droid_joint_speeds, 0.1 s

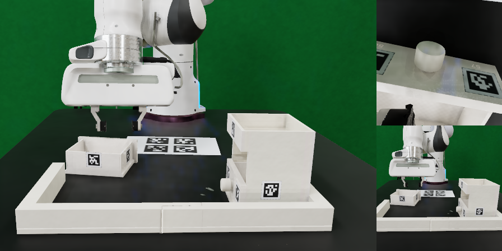R joints -44 18 26 -161 13 192 7, 383 -123 70, 25 1 -97, -6 100 -1, 49. Camera 1107 -76 242, -97 11 -23, 10 99 3

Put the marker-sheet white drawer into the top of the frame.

[0.04, -0.04, -0.09, -0.13, 0.23, 0.16, 0.32, 0.38]
